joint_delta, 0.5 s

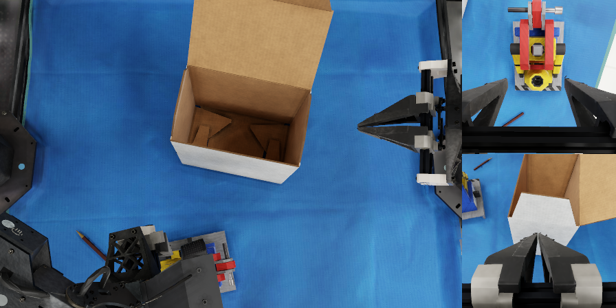R joints 1 -46 54 -14 25 10, 20 -172 265, 9 84 -53, 99 -5 9, 0. L joints -32 3 10 16 64 -51, -183 91 205, 8 -34 -94, -98 -22 0, 61. Camera -129 24 789, 20 -2 -98, 1 -100 2

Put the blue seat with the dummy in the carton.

R503491528400486665500 L503494499504496500501
